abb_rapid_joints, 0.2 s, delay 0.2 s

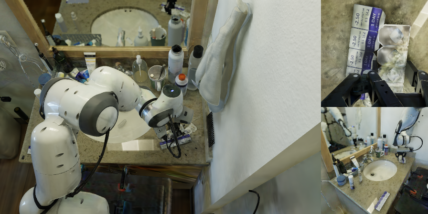R joints -5 32 -28 -131 23 156 9, 407 -311 15, -9 -5 -99, 86 50 -10, 45. Camera -65 -288 1186, 46 4 -89, 7 -100 -1
MoveAbsJ [-4.6,31.9,-27.7,-130.6,22.8,155.8,8.7], vmax, fine, tool0;
g_MoveTo 45.0;

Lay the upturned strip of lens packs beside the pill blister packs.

MoveAbsJ [-4.4,31.9,-28.0,-130.5,22.4,155.0,9.0], vmax, fine, tool0;
g_MoveTo 5.3;
